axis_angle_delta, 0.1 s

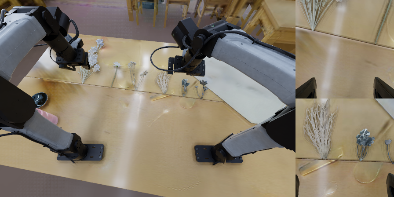R 324 -148 191, 35 -3 -93, -8 -100 0, 98. L 351 321 188, 16 2 -99, 10 -100 0, 66. Camera -32 2 617, 46 1 -89, 1 -100 -1

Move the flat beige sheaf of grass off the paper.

right position: 0.2 0.0 -0.2; rotation: -0.71 0.25 -0.66 0.5; gripper: 9.8
left position: 0.0 0.0 0.0; gripper: 6.6
